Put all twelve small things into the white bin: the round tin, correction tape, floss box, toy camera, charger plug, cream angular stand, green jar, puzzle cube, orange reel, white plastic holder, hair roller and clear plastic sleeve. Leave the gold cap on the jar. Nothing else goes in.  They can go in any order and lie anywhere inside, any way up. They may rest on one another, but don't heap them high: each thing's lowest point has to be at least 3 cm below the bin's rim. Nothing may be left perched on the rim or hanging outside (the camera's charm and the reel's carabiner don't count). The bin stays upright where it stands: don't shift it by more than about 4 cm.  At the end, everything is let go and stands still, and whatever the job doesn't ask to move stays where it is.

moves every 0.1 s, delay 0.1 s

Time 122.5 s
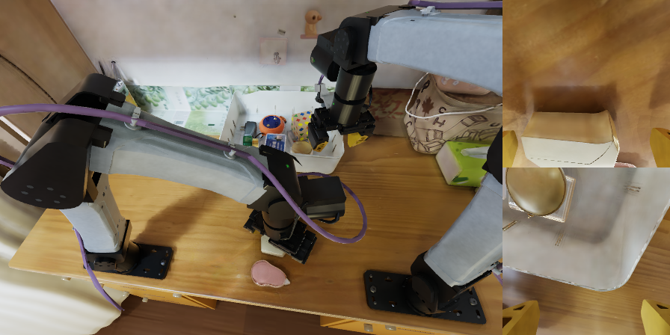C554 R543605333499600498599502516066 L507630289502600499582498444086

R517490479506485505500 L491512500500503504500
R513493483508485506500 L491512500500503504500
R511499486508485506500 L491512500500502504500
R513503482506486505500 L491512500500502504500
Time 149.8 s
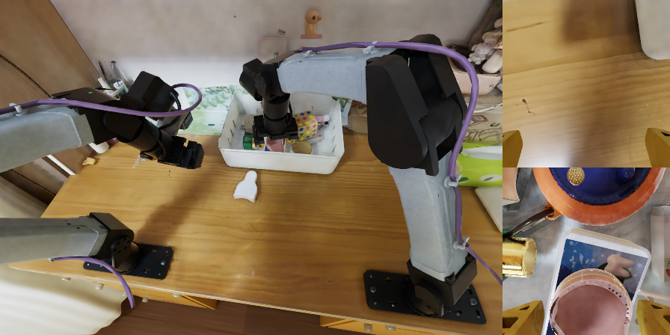C554 R509624356499598519600500509059 L450610338512592537595500470080

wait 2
R500491500
R500483500
R502469499
R505455498
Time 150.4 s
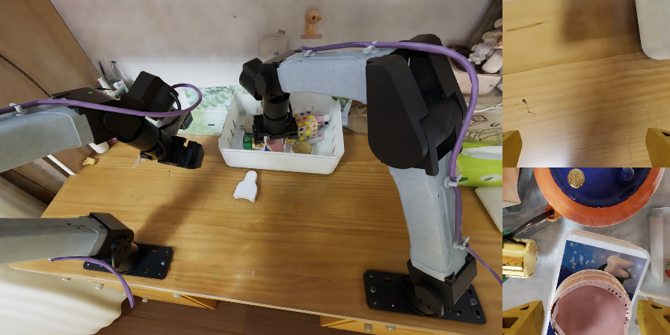C554 R509623357498598519600500509059 L450610338512592537595500470080

R507458495
R519461486 L505500497
R531461479 L510500495
R540457475498500499500 L513500493
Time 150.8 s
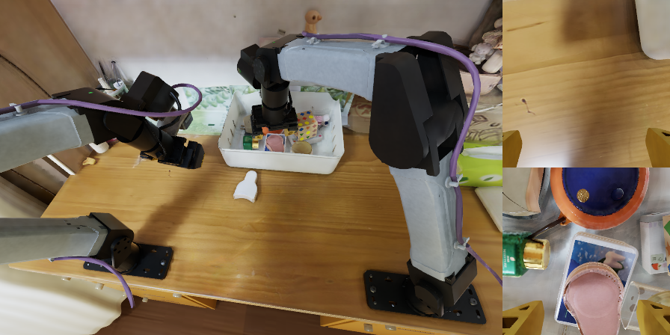C554 R509616357498598520600500509059 L451610338512592537595500469080

R546458472 L520500489
R546464471499498499500 L525501486
R545472467497497498500 L530502483
R531480474497496498500 L520501490499496501500
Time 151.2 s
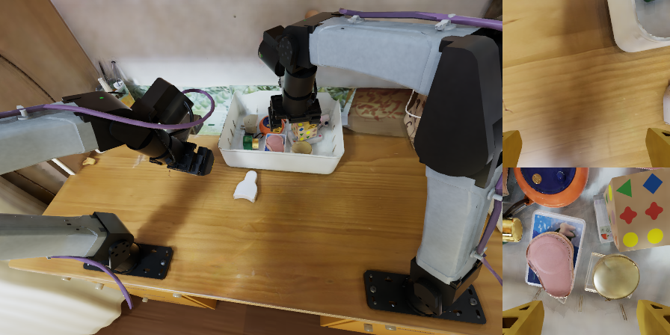C554 R521606352499598520600500506059 L458610333514592537594499466080

R531485475498496498500 L522501491500495501500
R534489473498496499500 L528500491501494500500
R542490469498497499500 L537501486501496500500
R532486478 L529499490501496499500
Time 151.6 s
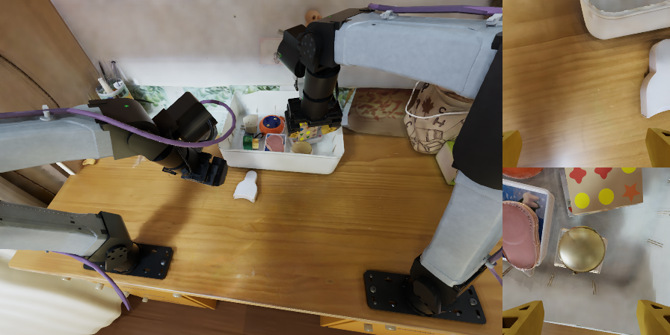C554 R529604346501598518600497507059 L464612328512593536594500466080

R530487479501497501500 L527500494502494499500
R531492477500496501500 L528501494503494498500
R536496473499496501500 L534503491503495499500
R537495475500496501500 L533504491502496498500
